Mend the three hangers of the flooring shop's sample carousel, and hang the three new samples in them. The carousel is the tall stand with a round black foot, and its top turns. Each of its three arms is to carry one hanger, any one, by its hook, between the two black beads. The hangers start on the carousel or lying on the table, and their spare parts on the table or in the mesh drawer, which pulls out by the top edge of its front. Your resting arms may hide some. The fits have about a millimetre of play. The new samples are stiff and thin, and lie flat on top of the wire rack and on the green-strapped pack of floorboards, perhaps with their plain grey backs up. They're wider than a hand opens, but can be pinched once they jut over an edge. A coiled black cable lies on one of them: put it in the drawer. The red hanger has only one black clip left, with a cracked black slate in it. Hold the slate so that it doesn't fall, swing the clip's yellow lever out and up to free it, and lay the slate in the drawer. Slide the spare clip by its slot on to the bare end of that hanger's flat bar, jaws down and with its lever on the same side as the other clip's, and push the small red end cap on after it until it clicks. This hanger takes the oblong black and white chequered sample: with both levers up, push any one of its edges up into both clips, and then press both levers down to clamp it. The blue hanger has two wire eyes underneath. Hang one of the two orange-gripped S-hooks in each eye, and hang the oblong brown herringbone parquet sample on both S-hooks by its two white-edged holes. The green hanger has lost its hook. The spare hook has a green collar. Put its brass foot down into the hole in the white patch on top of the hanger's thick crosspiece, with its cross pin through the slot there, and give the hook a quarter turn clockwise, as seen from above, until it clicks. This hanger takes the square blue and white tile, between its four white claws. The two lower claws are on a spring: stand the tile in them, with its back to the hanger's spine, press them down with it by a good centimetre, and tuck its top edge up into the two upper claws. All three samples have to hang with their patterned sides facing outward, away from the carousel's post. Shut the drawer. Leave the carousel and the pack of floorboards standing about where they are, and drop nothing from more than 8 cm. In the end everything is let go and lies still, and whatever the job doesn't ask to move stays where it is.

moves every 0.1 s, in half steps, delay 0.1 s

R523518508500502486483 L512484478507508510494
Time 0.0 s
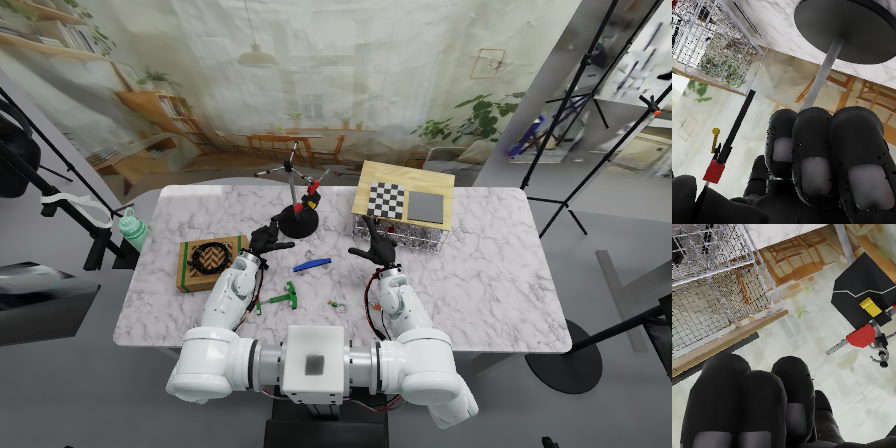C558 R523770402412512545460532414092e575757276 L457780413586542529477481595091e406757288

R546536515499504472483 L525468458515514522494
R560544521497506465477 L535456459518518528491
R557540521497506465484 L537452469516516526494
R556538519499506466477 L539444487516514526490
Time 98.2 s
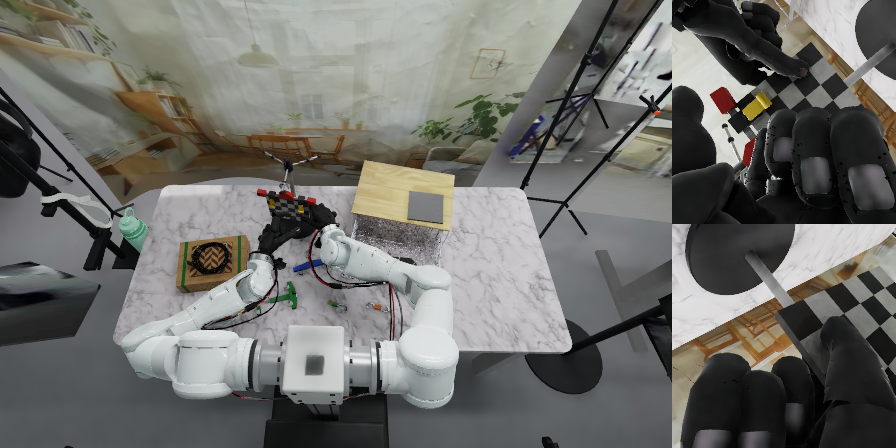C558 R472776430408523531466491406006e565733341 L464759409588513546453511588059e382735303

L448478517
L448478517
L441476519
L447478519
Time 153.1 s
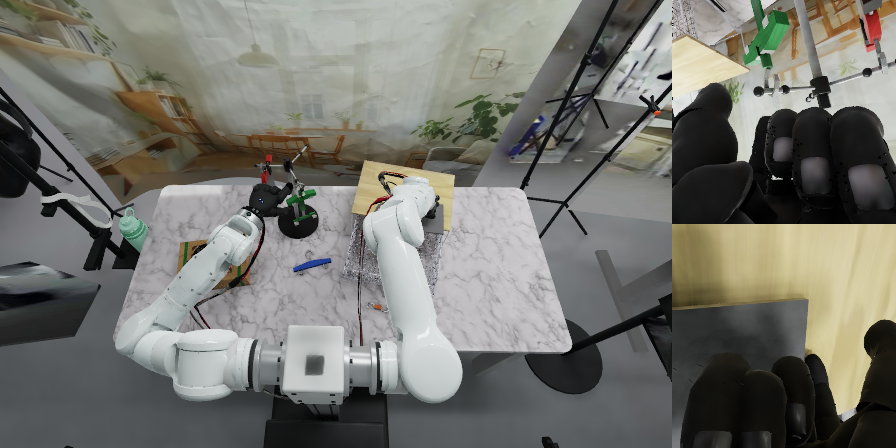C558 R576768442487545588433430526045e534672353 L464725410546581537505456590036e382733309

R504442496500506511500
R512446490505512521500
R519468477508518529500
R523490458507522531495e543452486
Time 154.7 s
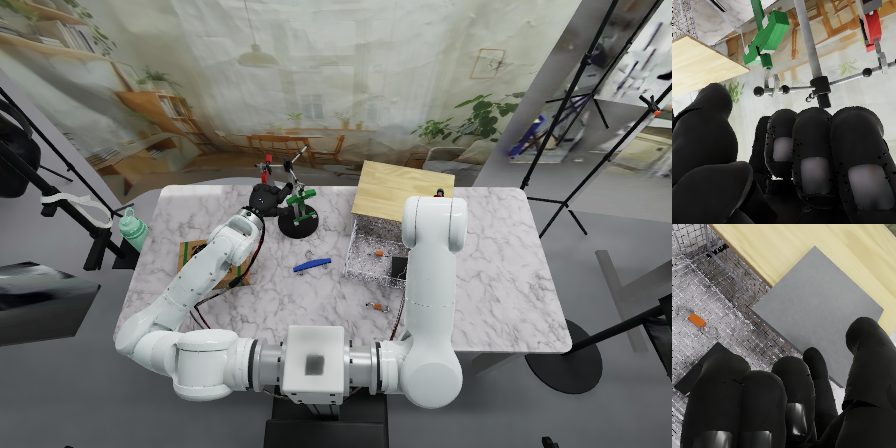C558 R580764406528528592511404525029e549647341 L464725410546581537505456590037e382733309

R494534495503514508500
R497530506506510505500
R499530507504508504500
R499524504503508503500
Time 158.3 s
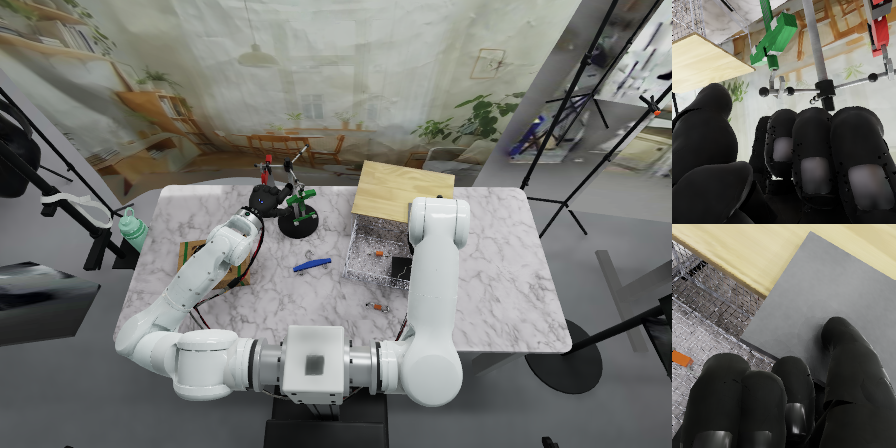C558 R578772414538525589521404518006e554654346 L465726408554579529505462593037e382733307

R468446478492506512496 L494514486475506474500
R451454476487506520496 L493516488475506474500
R443458474481508523496 L493516488478504474500
R460472484489506515496 L493512493485502484500
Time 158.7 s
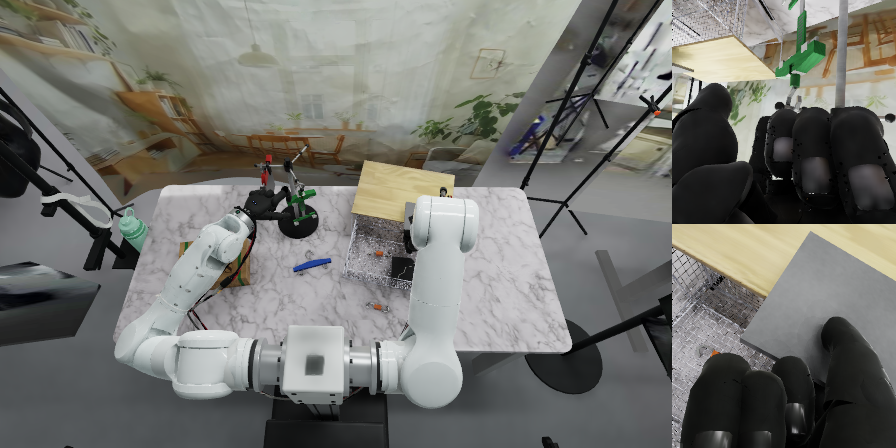C558 R570763408539540583534410527006e554645339 L464729405569571513503478598037e382735304

R458474486491504516496 L496512493485502484500
R448476473484506520496 L497512489481504479500
R454474482489504517496 L495514490485504484500
R453474480489502517496 L494512492487504482496
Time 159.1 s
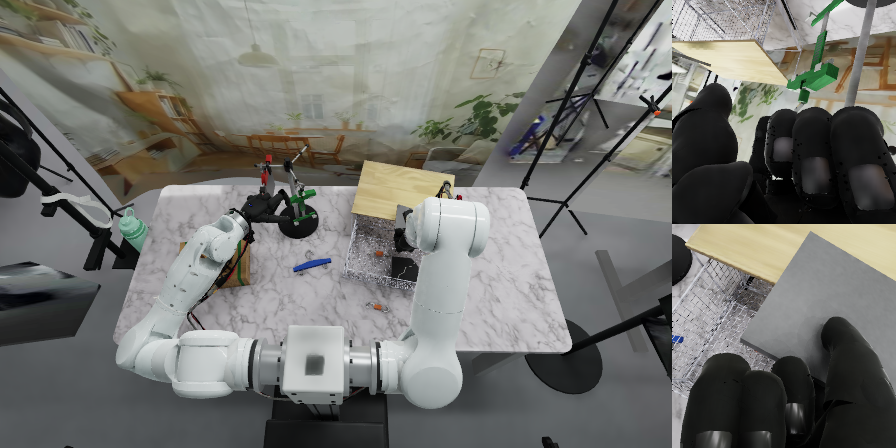C558 R561759404536551578545417533006e555640334 L463731403577563504504488599037e382736301

R445474471484502523496 L495514487482506478500
R451474479488502519496 L493514490484504482500
R455474477488502519496 L493514490484504482500
R447474469484500523496e530488476 L495514487481504477500
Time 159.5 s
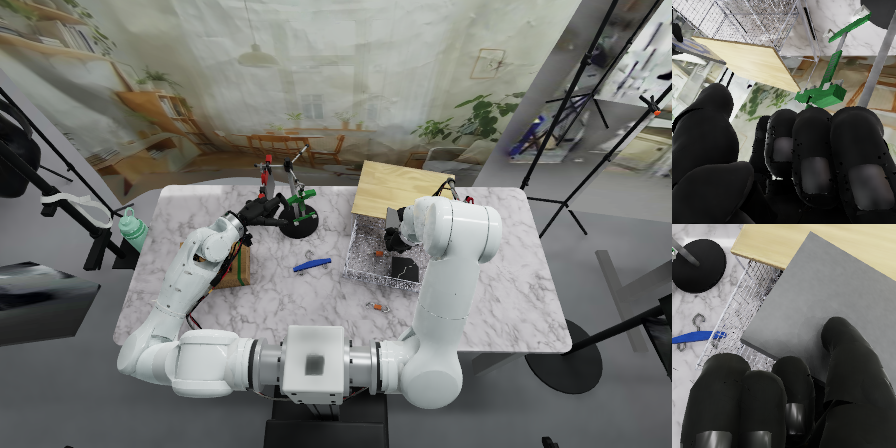C558 R552755398530564571557429541006e558637330 L463733400586551494508499600035e383738299

R457478479489500517496 L495514490487502482500
R454476479488500519496 L495516487485504481500
R447474469482500525496 L495514485482506475500
R461476480491500519496 L494516492485504484500
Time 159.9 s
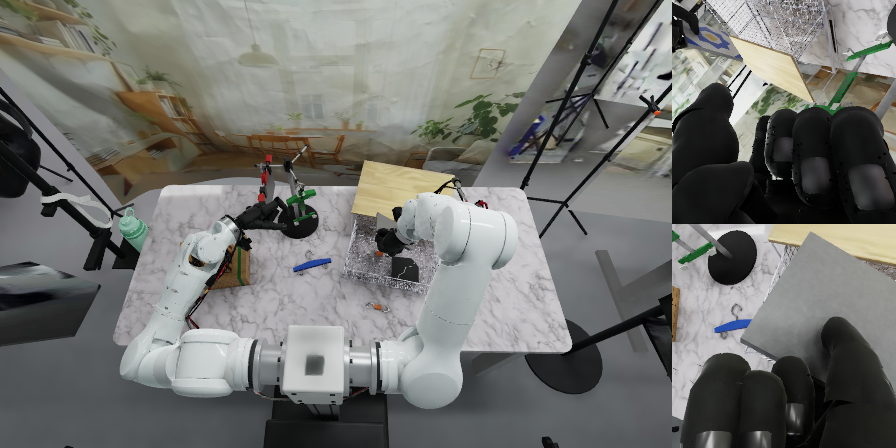C558 R542751392519576562567444548006e563636327 L462735397592536486512509599035e384740296

R463476481491498519496 L494516489485504481500
R449474469484498526496 L497516483481506474500
R464480483488498519496 L497518489485504484500
R464478483488498519496 L497516489487504482500
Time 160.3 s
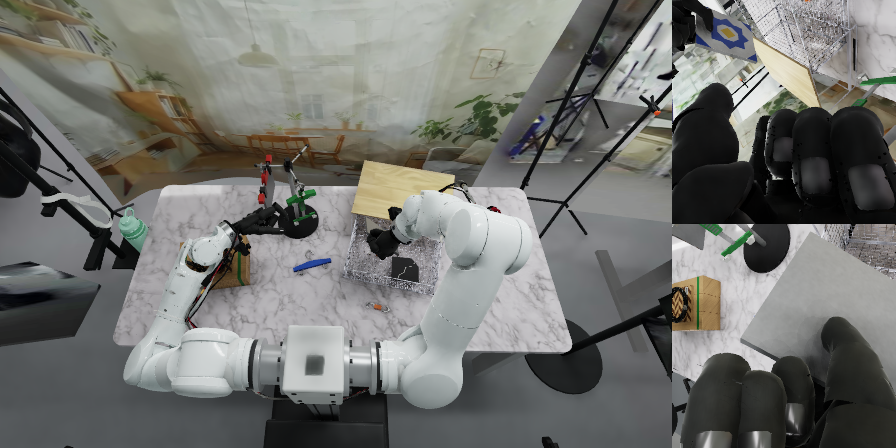C558 R534747387508583555574458553006e568636325 L461738395595522479517517597035e386743294

R451474473484498526496 L497514483482506472500
R442472468483496530496 L497526480479506470495
R444472469483496530496 L497526480479506470495
R445474471481494532496e541526506 L499526477478508468500
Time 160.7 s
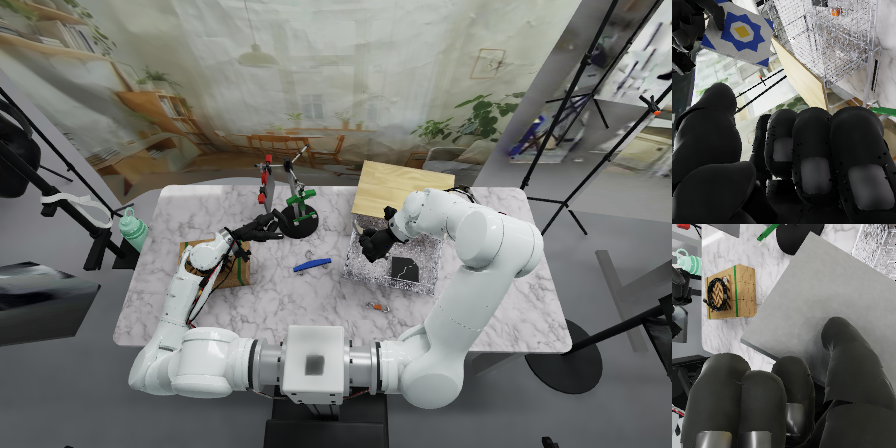C558 R524742381489589544579481558006e573638325 L461741390596499473526525593030e389746291

R445476471481494532496e540530510 L501526479479508470500
R444478472481496532496 L504526479479506470500
R442478471481494532496 L504526479481506468500
R441482472481494532496 L506526476481508468500
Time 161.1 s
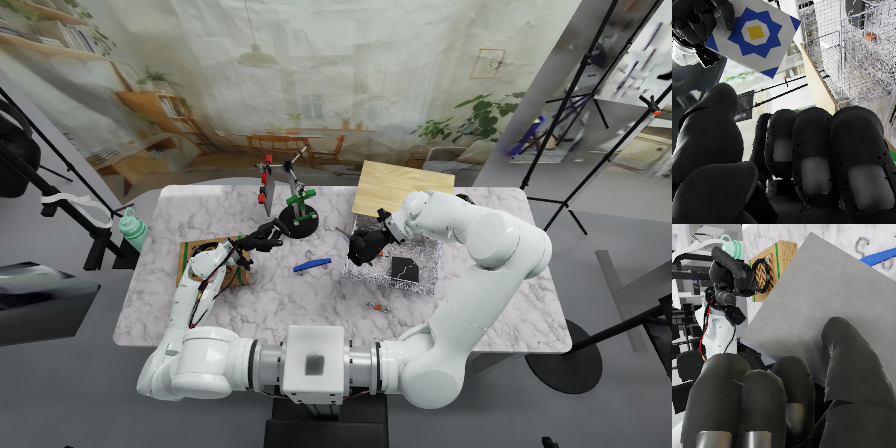C558 R512737375467590530578507562006e579645328 L461745386592473470538530588030e394750288

R443484474481494532496 L508526477479508467500
R443486474480494530496 L511526477479508467500
R443486476480496530496 L511526477481508468500
R443488476480496530496e519558529 L513526477481506468500
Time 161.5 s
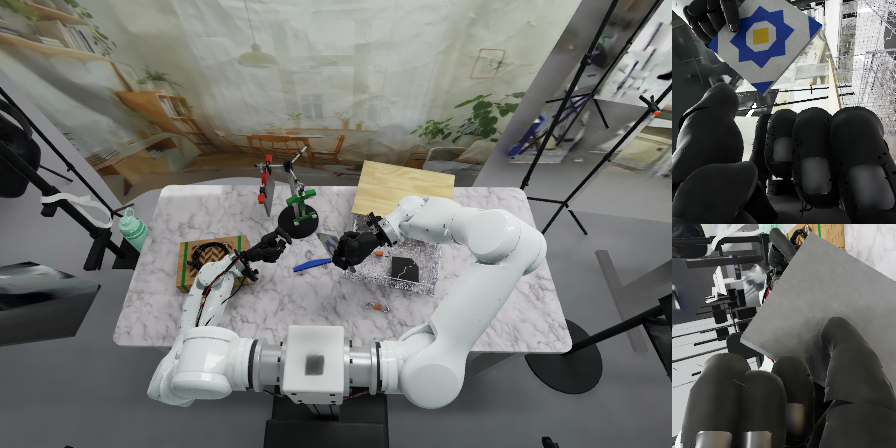C558 R501734370447583516571533562006e583653333 L463749381580449470550531580030e399753286

R447492478480496528496e519560529 L512524478482506469500
R464494486486498517496 L509516484488504481500
R470498488489498515496 L508512488491504483500
R471496490489498515496 L508510488491504483500
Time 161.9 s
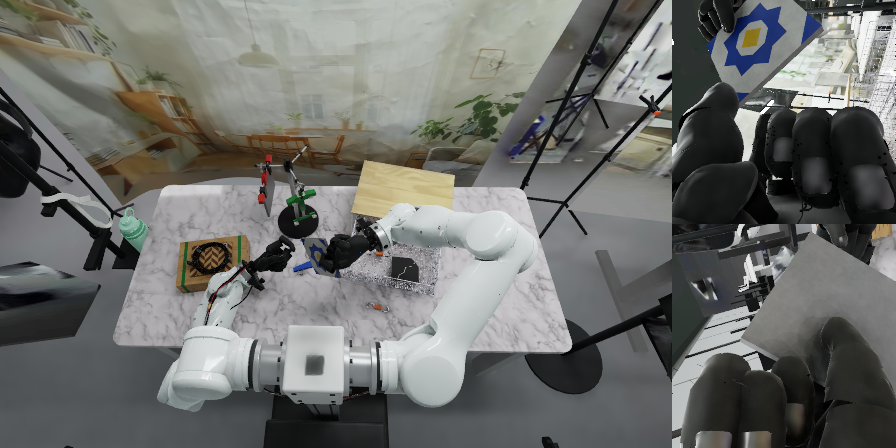C558 R493732367435576507564550558006e585662338 L465752378570434472558530576030e404756284

R471500490489498515496 L511514488491504483500
R476498491492498512496e509536511 L508510491493502488500
R481498491493498507496e513532507 L505508494494502492500
R490496499 L505508491494502489500
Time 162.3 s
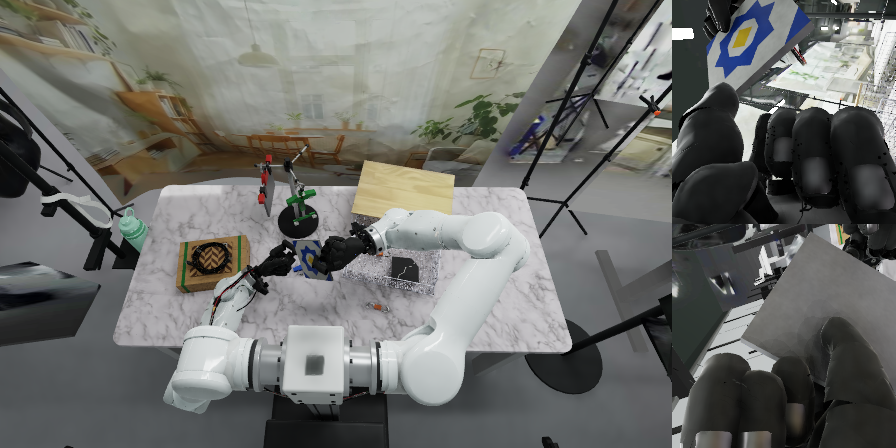C558 R488733365429571501559558556006e585667341 L466754376563427475562528573030e407758283

R497498500 L507510490492502485500
L510512490492504485500
L510510490491504486500
L508508491493502488500
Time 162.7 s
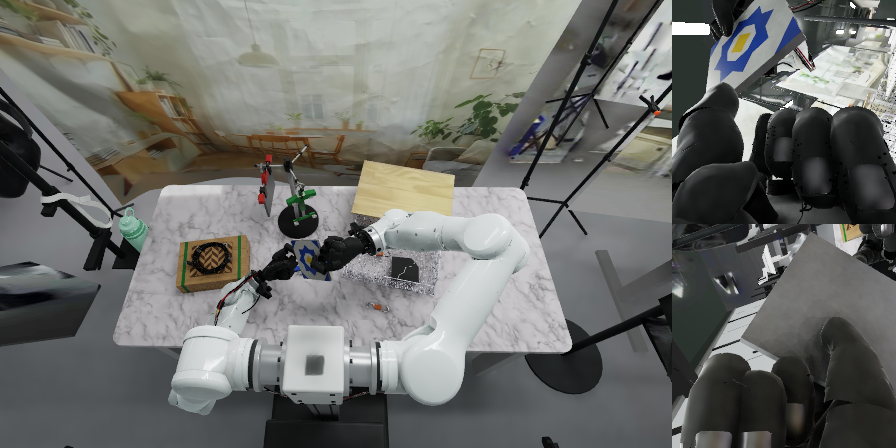C558 R488732365429570501559559555006e586669341 L467755374555420477566525570030e410759282

Re511510497 L505506494496502493500
Re511510497 L501504499
hold
hold
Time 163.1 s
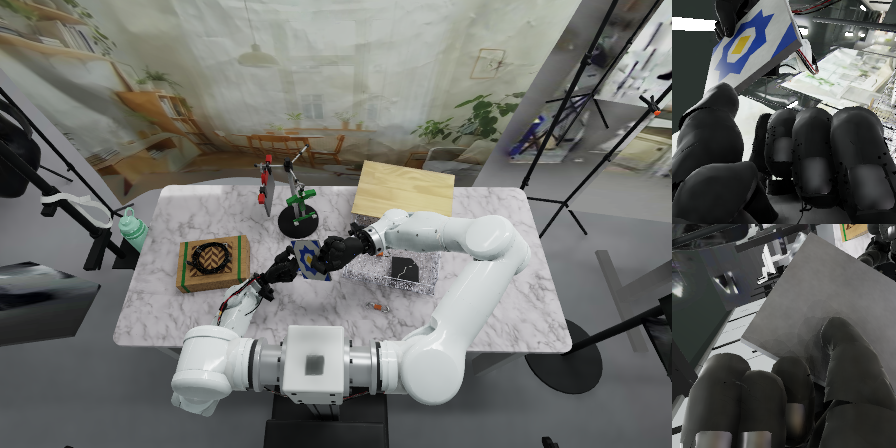C558 R488732365429570501559559555006e587670340 L468756374552418478568525569030e411759282

hold
hold
hold
hold
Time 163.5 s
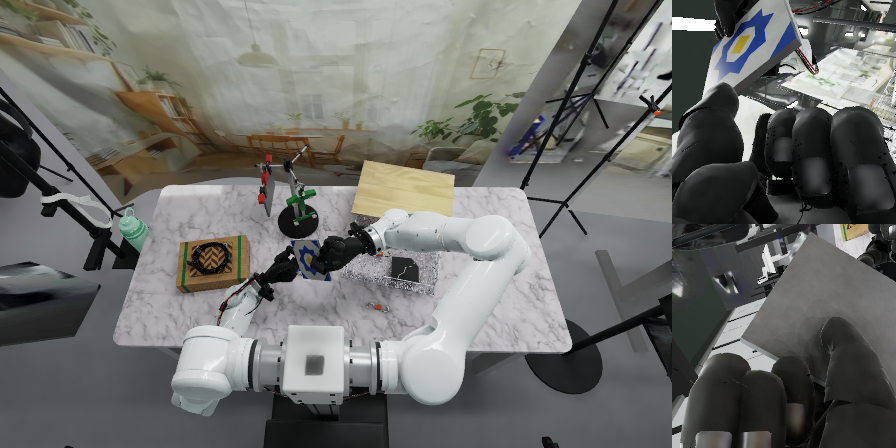C558 R488732365429570501559559556006e587670340 L468756374552418478568525569030e411759282

hold
L518478495
L535454489499498501500
L533456485
L524470486
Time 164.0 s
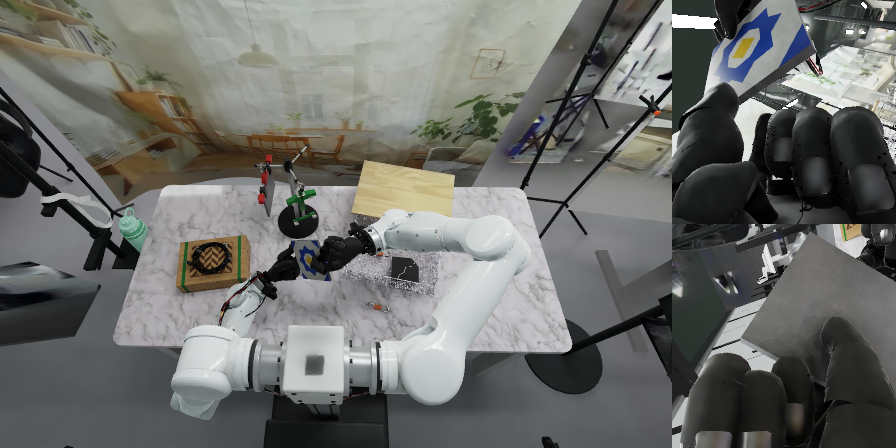C558 R488732365429570501559559555006e587670340 L473749373553418479567525570030e411759279

L520476491500500500495
L520476491500500500495
L511486494500500500475
L504496496500500500477
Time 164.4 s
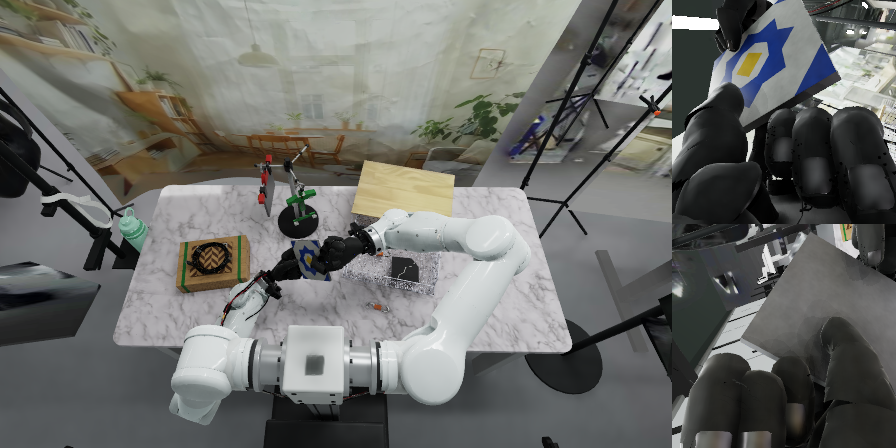C558 R488732365429570501559559555006e587670340 L476745371553417479567525570006e412759277

hold
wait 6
R499500501501500501520
R499500501501500501520
R500500500500500500513
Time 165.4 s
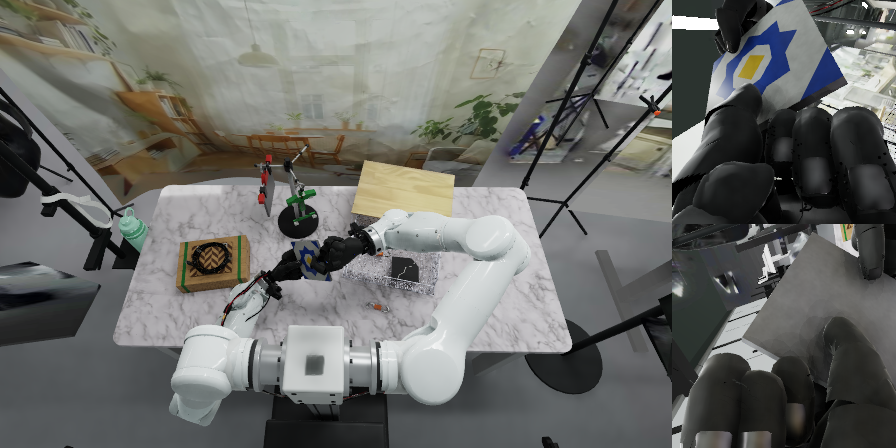C558 R488732365428570501558559556019e587670340 L476746371553418480567526570006e412759277

hold
hold
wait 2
R515476495
R534452490
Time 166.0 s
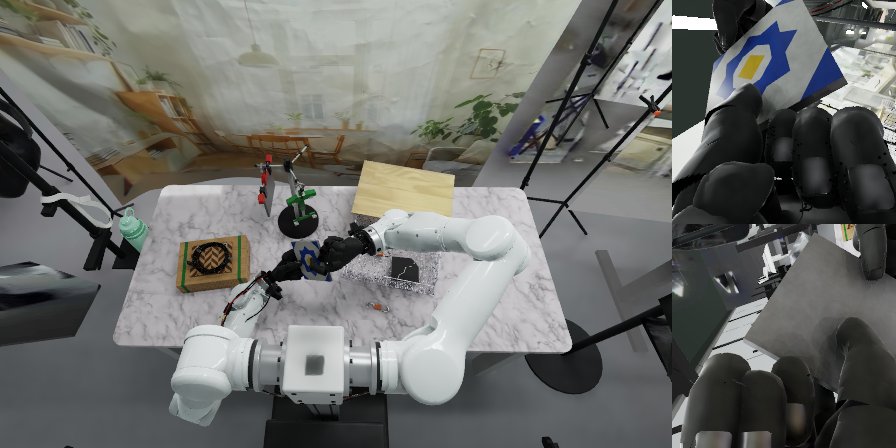C558 R489731364429570501559559555020e589669338 L476746371553418480567526570006e411758276

R545458496506508497507 L480478509499486507497
R550478500508514491507e556488440 L461456515499474513497
R534492499504510493500e542502458 L466466507499480510497
R524516512506510497500 L480482509500486511497
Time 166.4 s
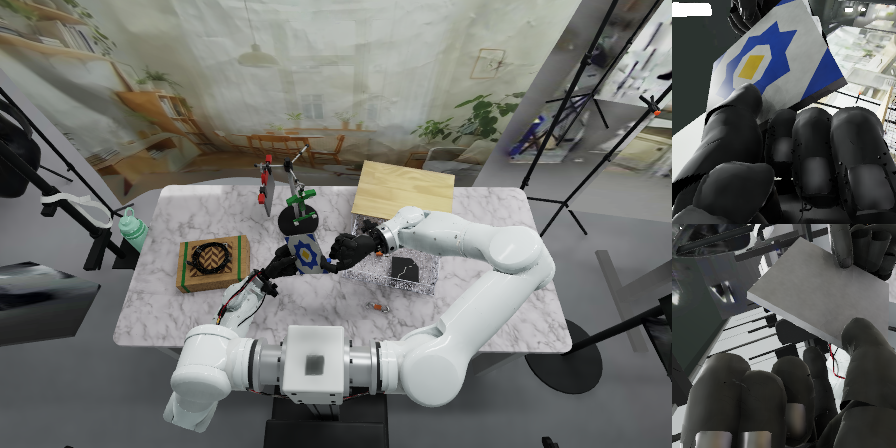C558 R497726364432573508565555553026e596666331 L471739373559420487556529577006e409757272

R525546520507514493500 L485488516500484514497
R532560524505516491500 L479482519502480515497
R519558532507514493505 L484488520502480515497
R507558542505512494505 L485492522503482517497
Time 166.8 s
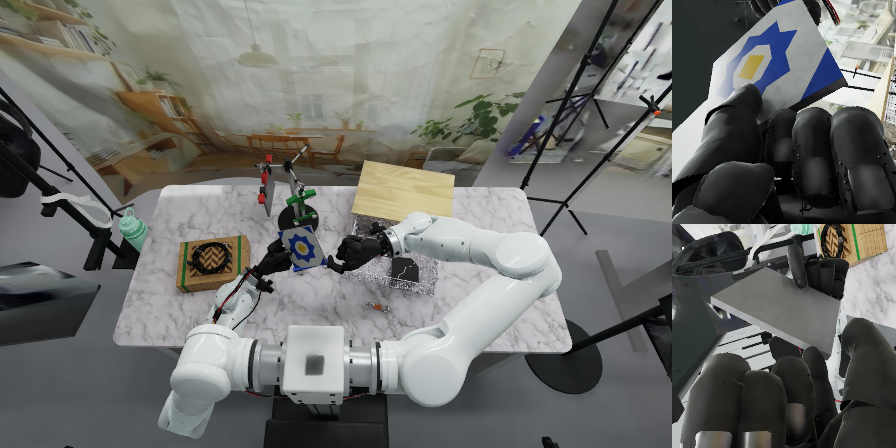C558 R502736369437576518572548549028e598668330 L467737378568427495542533584006e407756269

R500560544504510493500 L487492523503482517497
R499540527503506494500 L492494514502490510497
R495534531503506497500e492524517 L493496516502490510497
R490538548506510497500e485530525 L489500523505484515497
